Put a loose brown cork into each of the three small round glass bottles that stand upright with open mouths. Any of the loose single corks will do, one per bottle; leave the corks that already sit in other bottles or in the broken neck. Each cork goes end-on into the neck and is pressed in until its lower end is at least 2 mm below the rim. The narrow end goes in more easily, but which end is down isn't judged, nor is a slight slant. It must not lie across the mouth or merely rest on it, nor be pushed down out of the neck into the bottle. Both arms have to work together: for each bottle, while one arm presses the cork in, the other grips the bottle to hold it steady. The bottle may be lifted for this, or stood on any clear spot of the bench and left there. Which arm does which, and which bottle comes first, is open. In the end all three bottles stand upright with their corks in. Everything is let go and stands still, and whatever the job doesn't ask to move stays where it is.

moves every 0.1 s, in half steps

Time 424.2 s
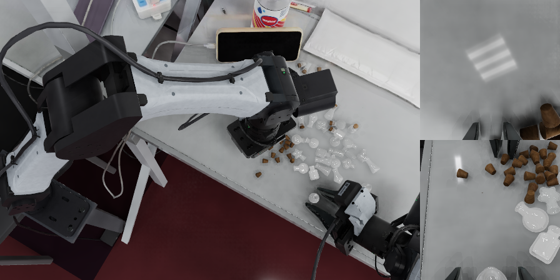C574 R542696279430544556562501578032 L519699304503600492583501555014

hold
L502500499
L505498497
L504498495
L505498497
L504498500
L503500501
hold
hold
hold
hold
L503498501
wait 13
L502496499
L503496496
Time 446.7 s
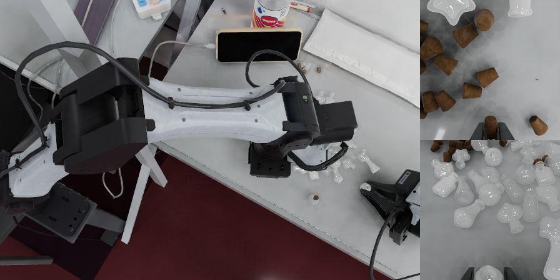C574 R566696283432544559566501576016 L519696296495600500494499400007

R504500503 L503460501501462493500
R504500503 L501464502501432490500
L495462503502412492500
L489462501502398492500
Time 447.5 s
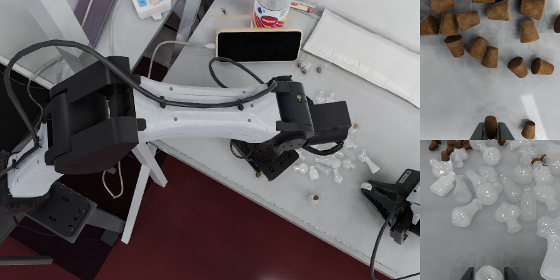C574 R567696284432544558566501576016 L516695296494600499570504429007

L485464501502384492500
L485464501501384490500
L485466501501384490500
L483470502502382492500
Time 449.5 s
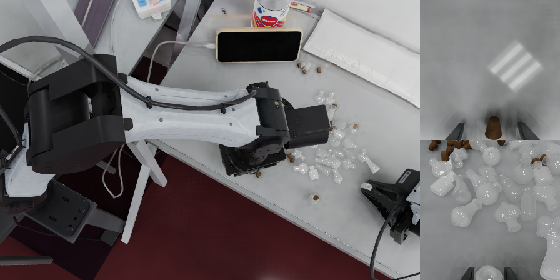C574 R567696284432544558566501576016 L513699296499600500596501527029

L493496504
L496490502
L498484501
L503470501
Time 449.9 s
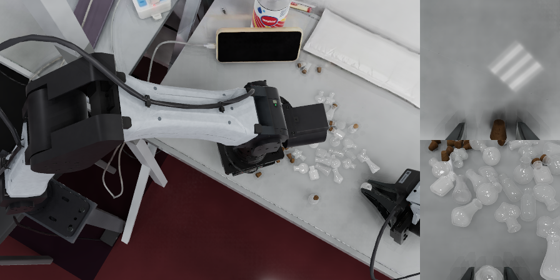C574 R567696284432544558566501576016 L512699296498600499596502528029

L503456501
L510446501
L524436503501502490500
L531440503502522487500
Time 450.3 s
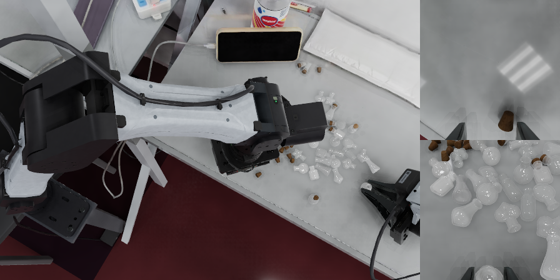C574 R567696284432544558566501576016 L509696296493600498596507528029

L531452503502542487500
L527462504501572490500
L525464504501596490500
L526464506501612490500
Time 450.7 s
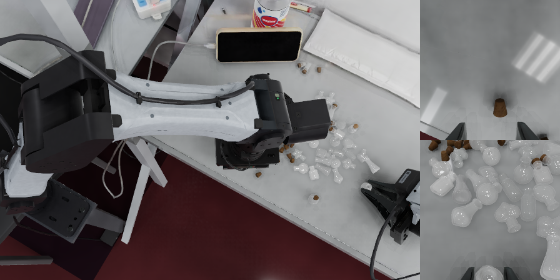C574 R567696284432544558566501576016 L510694296494600498600506504029

L525466504502618492500
L524464507502622492500
L524466507502624492500
L524466507505626493500
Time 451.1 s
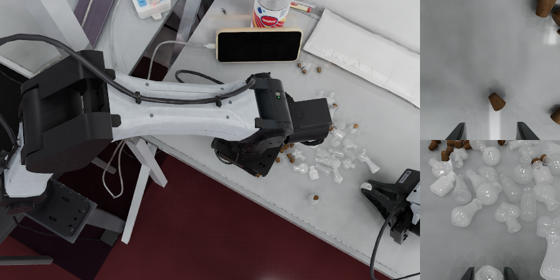C574 R567696284432544558566501576016 L509693296493600499583505445029

L524466507505626493500
L526466506503626494500
L526466506503626494500
L526466506503628494500
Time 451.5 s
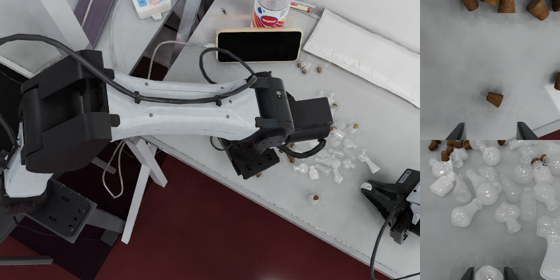C574 R567696284432544558566501575016 L509692297492600500547504412029

L524468507503628494500
L526466506503628496500
L525466504503626496500
L527466504502626495500
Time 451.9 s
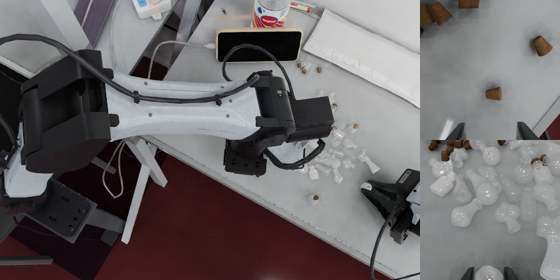C574 R567696284432544558566501575016 L509692298491600502490501400029

L525468504501626497500
L526468502501628497500
L526468502501628497500
L527474499501628497500
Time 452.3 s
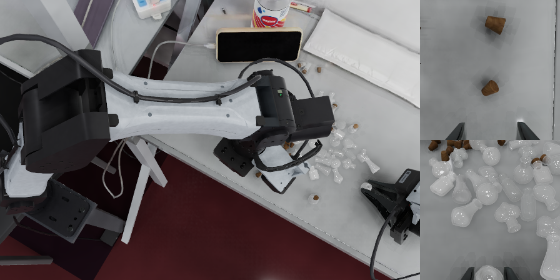C574 R567696284432544558566501575016 L508691299491599504432497427029

L526476497501628497500
L526488493503600496500
L526498488502574495500
L521498489502546495500
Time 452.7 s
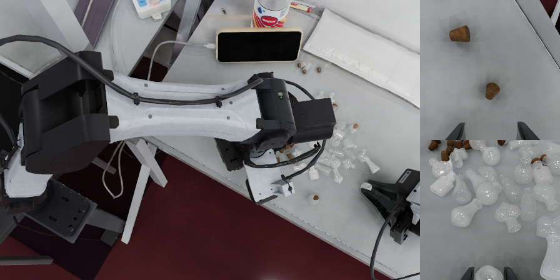C574 R567696284432544558566501575016 L510691299493600507408496460029

L512496489501528497500
L512494489503518496500
L513492491503514496500
L513492491503512496500
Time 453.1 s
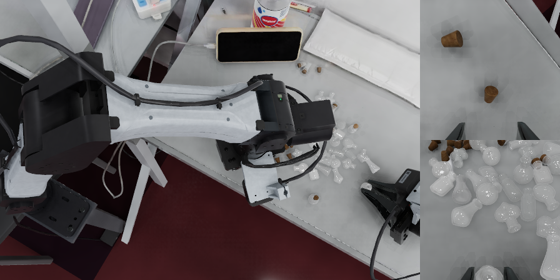C574 R567696284432544558566501575016 L510692299493600507406496467029

L513492491503510496500
L511492492501508497500
L511492496500504496500
L510492501
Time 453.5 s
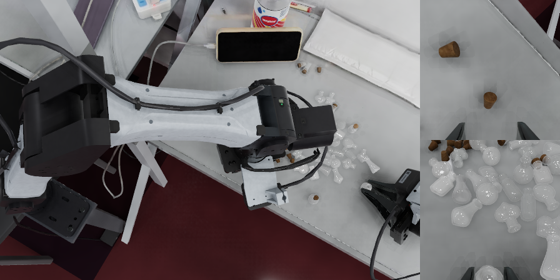C574 R567696284432544558566501575016 L510692298493599508404496472029

L510492501
L507492501
L507492501
L507492501
L505492502
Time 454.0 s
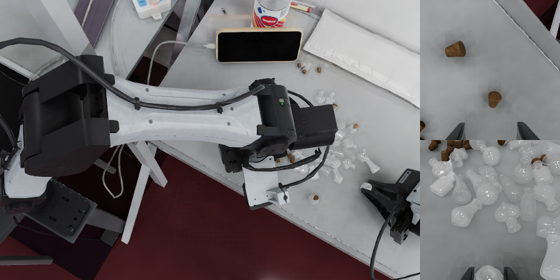C574 R567696284432544558566501575016 L511692298494600508404497472029

L503494501
L501496502
hold
hold
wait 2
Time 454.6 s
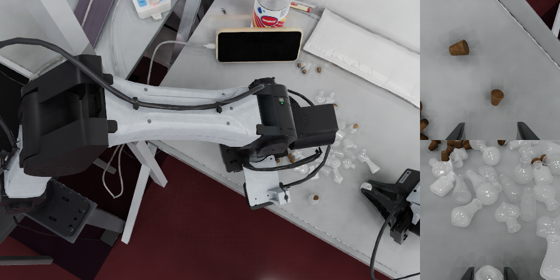C574 R567696284432545558566501575016 L511691298495600508404497472029

hold
hold
hold
L498506496501508502490
L495512491500518500490
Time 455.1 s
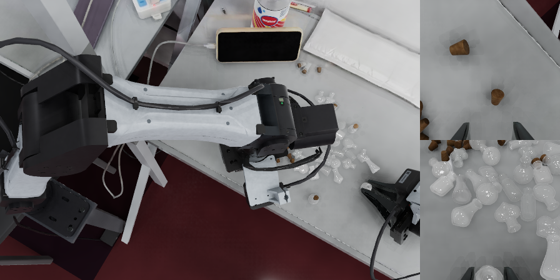C574 R567696284432545558566501575016 L511691298495600508404497472024

L492520486500530500495
L482528480500538504500
L473530480500534509500
L474534485500526512500
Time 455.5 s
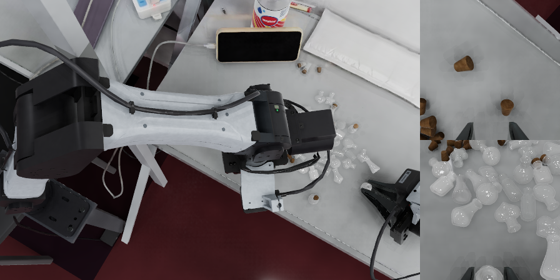C574 R567696284432545558566501575016 L513692297500600509401501486020

L475532488499518510500
L479530491500512509500
L476534490500508509500
L476536490499506510500
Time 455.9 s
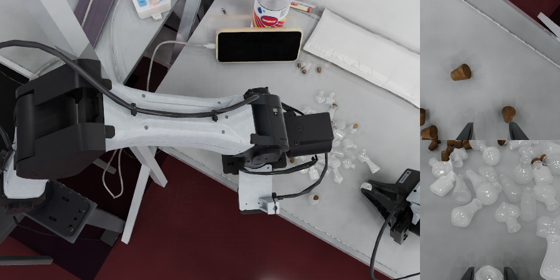C574 R567696284432545558566501575016 L513694297501600509400502491020

L475534491499506510500
L477534492499504510500
L480534493500504512500
L478532494500504512500
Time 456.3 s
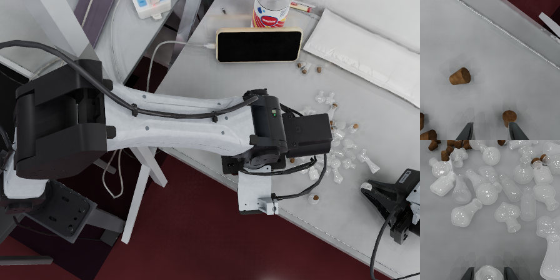C574 R567696284432545558566501575016 L513695297502600509400502491020

L478532494500504512500
L479532491500504512500
L479532491500504512500
L479532491500504512500
L478532494497504511500
L483528498499502510500
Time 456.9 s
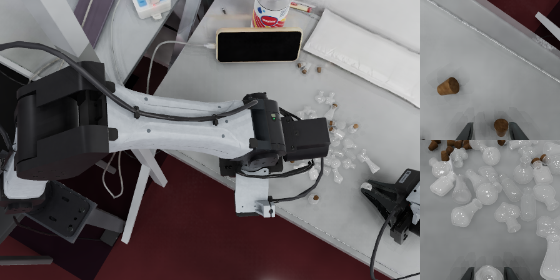C574 R567696284432545558566501575016 L511696296499600509400500493020

L488520500499502507500
L494512501
L497504499
hold
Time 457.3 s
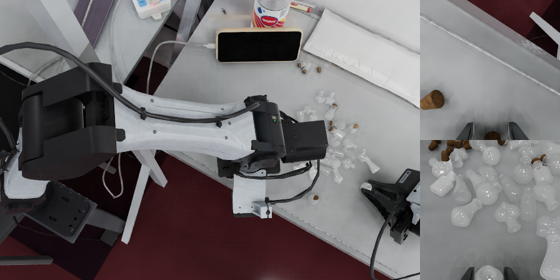C574 R567696284432545558566501575016 L510698296497600509400498493020

hold
L500502500500498500486
L500502500500498500486
hold
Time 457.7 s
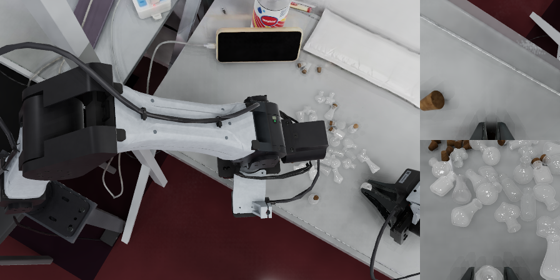C574 R567696284432545558566501575016 L510698296497600509400498493007

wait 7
L505492502499500498500
L512484500500500496500
L512472500
L513460502
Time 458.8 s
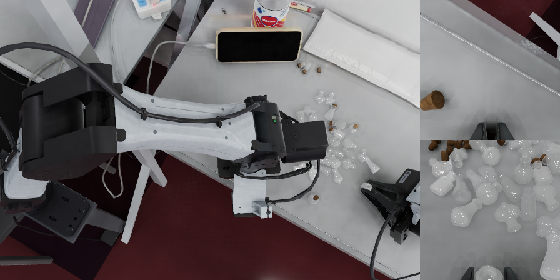C574 R567696284432545558566501575016 L510698296497600509400498493007

L513448502
L517438502501500493500
L517434502501500493500
L520432503501500490500
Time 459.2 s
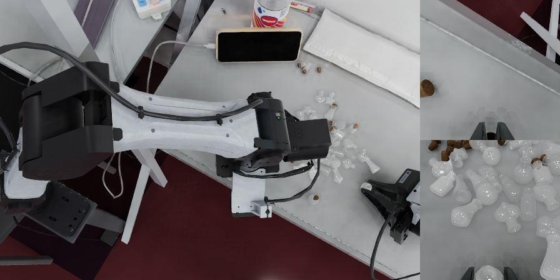C574 R567696284432545558566501575016 L509695295492599508401493493007

L528426501496496484500
L534416500489490479500
L552418499473478467500
L567422493459468458500
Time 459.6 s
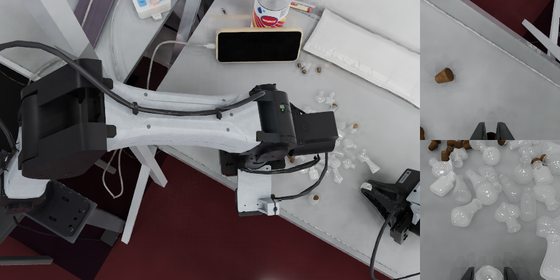C574 R567696284432545558566501575016 L511691295496600502401496487007

L573430492450462454500
L582434487445460450500
L578434480443460449500
L570436478440460453500
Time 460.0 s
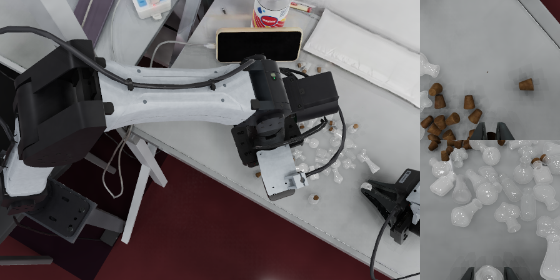C574 R567696284432545558566501575016 L523689295520596482407513466007

L559440475439460458500
L556442474437460459500
L553440476436460462500
L549438478434462463500
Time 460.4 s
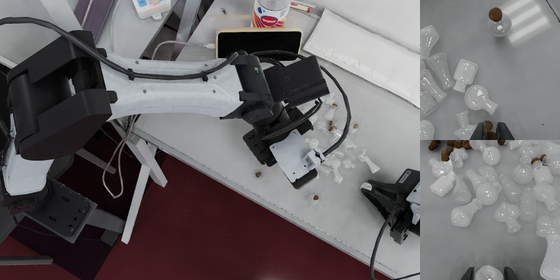C574 R567696284432545558566501575016 L534689294545582465421520442007

L550436479434462463500
L549436480433462466500
L544436481433462468500
L542442484432464471500
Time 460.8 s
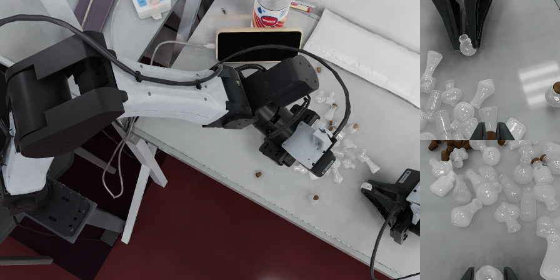C574 R567696284432545558566501575016 L545685292572556459440520423007

L545460482432466476500
L550484479433468482500
L542522477447480499500
L535540467461490512500
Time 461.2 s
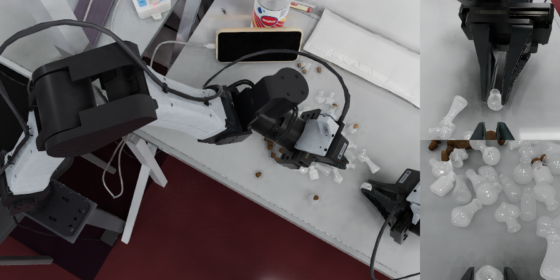C574 R567696284432545558566501575016 L553684290584534458454504411007

L540528474480494509500
L553504485492496498500
L553482494498496492500
L543474499501496490500
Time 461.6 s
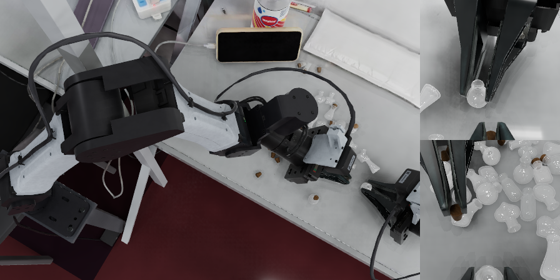C574 R567696284432545558566501575016 L557692285583536457456495410007

L537470500501498490500
L535470501503498489500
L530470502503500489500
L526470502501500490500
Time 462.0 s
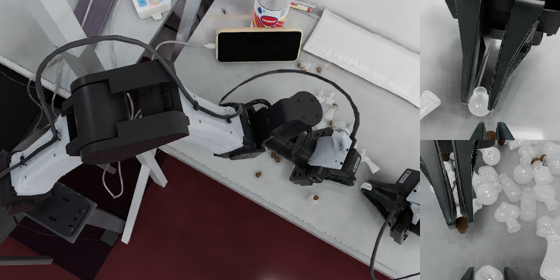C574 R567696284432545558566501575016 L559692285583536458457495410007

L523466504503500489500
L523466504503500489500
L523466504503500489500
L521466505504500491500
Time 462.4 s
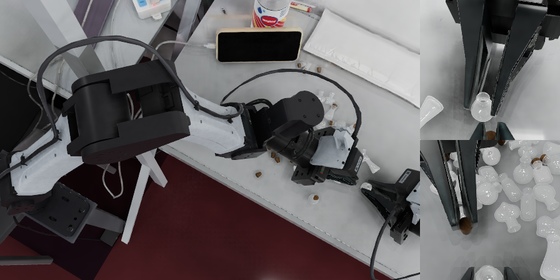C574 R567696284432545558566501575016 L561691285584535458457496410007

L517472502502500492500
L510482501
L504490500
L503492501
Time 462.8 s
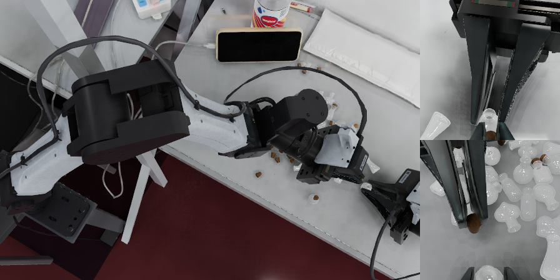C574 R567696284432545558566501575016 L562689285585533459457498410007

L500494500
L500494500
L500494500
L500494500
L500494500
L500494500
L500494500
L500494500
L500496500
L500496500
L500496500
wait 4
L509496495
L514496492
L516494491
L515502494
L513510495
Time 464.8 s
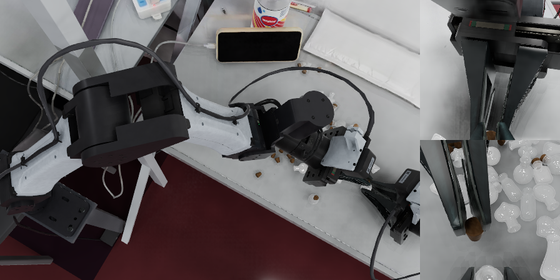C574 R567696284432545558566501575016 L565686284586531458456500410007

L514516497
L511522496499500507500
L511528494498500508500
L507534496498500508500
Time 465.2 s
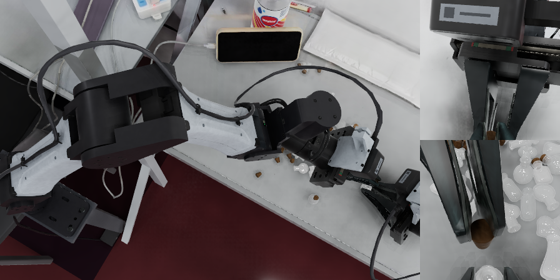C574 R567696284432545558566501575016 L567683283586530458456501410007

L505538497498500508500
L502544499499498510500
L500548500497498511500
L497548499497498511500
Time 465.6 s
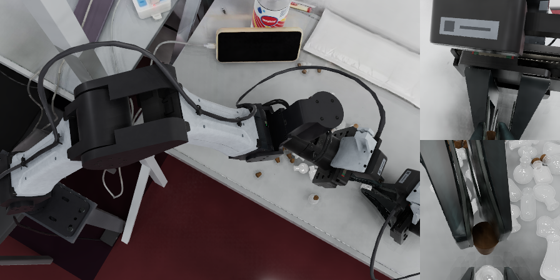C574 R567696284432545558566501575016 L568682283586529459456501410007

L498546501497500511500
L498546501499500510500
L497538499499500510500
L498522501
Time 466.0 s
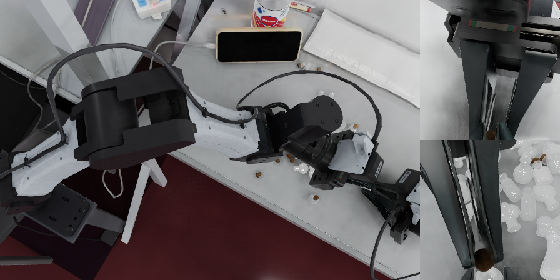C574 R567696284432545558566501575016 L567687283585533459457499410007

L500504500
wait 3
L503494501496498497500
L504488500494498497500
L505484502493498495500
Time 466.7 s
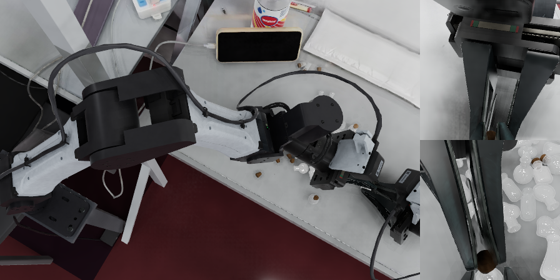C574 R567696284432545558566501575016 L568687283585532459457497410007

L503494501494498497500
L502504499496498500500
L499512498
L497512499
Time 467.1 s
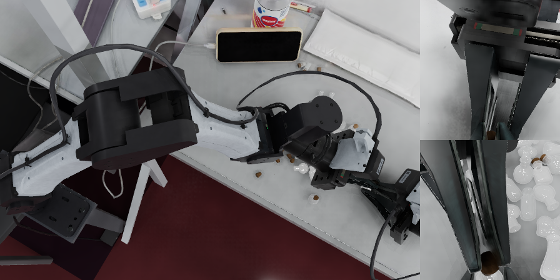C574 R567696284432545558566501575016 L568687283586531459458495409007

L497512499
L499510498498500501500
L497514499
L497514499
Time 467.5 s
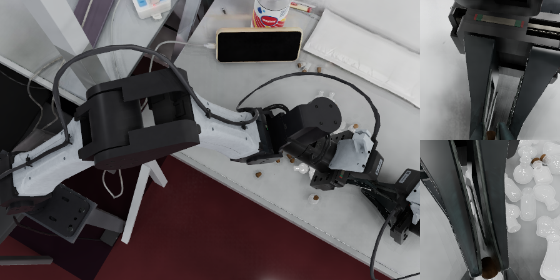C574 R567696284432545558566501575016 L568689283585532459458495409007

L497512499499500503500
L497512499
L497510499
L497514499
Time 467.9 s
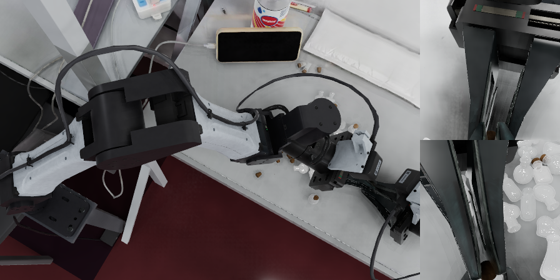C574 R567696284432545558566501575016 L568690283585532459458494409007

L497514499499500503500
L497516499
L496514497
L496516497
L496516497
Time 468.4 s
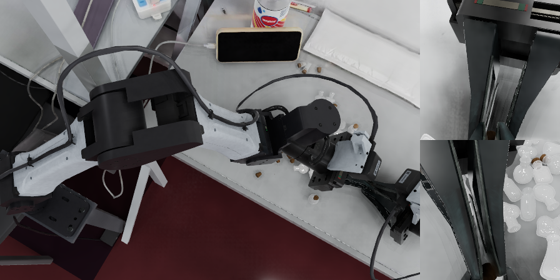C574 R567696284432545558566501575016 L568691283585533459459494409007

L500500500
hold
hold
hold
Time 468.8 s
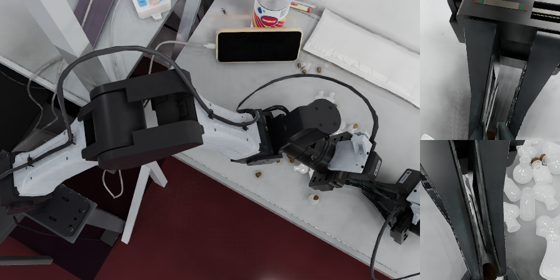C574 R567696284432545559566501575016 L568691283585533459459494409007

hold
L500500500500500500523
L500500500500500500523
L497500495499502498512
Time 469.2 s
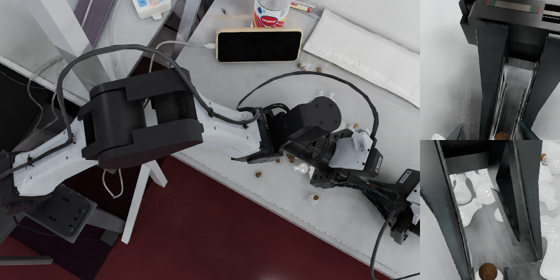C574 R567696284432545558566501575016 L568691285586533461460494408029

L496502489
L494504489
L494504489
R500500500500500500522 L500494491
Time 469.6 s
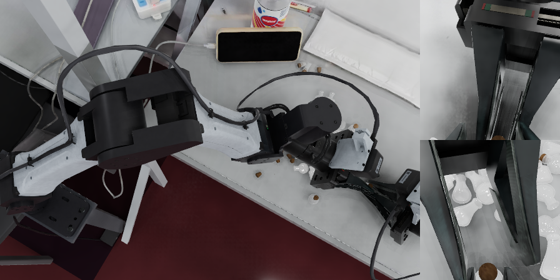C574 R567696283432545558566501575021 L568691284586532460459494409029

R500500500500500500522 L504484495501502497500
R502492504503500501513 L504468500
R504482507 L505454509
R504464507 L502436508
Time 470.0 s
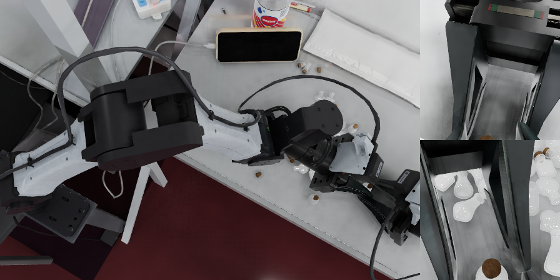C574 R566697283432546557566503575037 L568692282584535458458492410029

R504446511507500501500 L503414510502498495500
R507430512511500499500 L505392509501498490500
R507422512512500498500 L505382509503498489500
R508440514512500498500 L492402511504492498500
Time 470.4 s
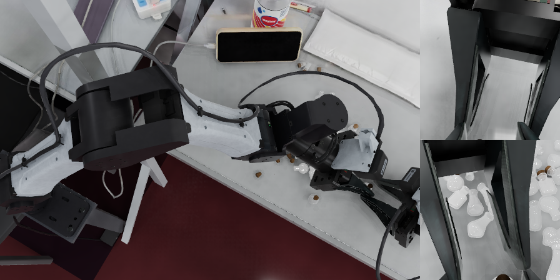C574 R566689282432546556565505575037 L566686282583538458459490410029

R508460514512500498500 L480424513502486508500
R508474514511500499500 L462440518503474521500
R507478512509500500500 L444454523505466534500
R503476521507502496486 L438460532508460539500
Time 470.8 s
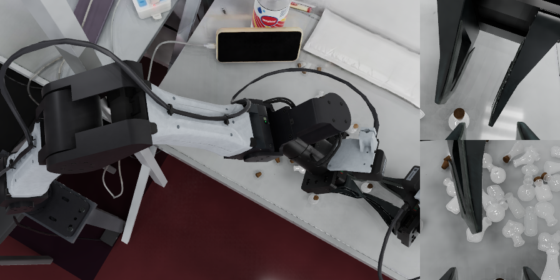C574 R566688282432547557565504576034 L559683281576553463468481407029

R498474533503504494486 L440460540509458538500
R490474544498506492493 L439464542509456538500
R486482549489510492500 L439468542509454538500
R486486549482514492500 L443462542511454537500
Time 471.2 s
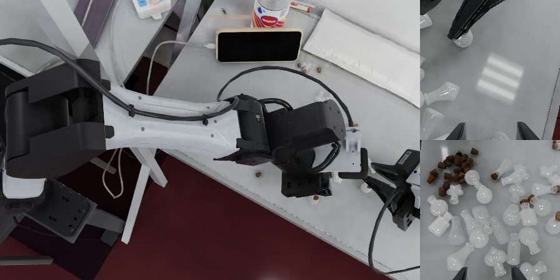C574 R564685289435549558565497576024 L547685282562574475488477403029

R487488551477518492500 L451450543512456534500
R492488552479518491500 L458440544513456532500
R495490553483518489500 L458438544514456529500
R498498547485516490500 L457442542515456531500
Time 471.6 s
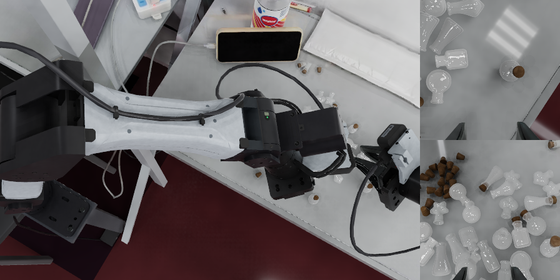C574 R560684297440558555568501573024 L533685284536592487516480403029

R499502539489514492500 L454448541513456532500
R501508531493512495500 L456454540514458534500
R500516525496510497500 L453470539513458536500
R500522521496508500500 L449486537513458541500
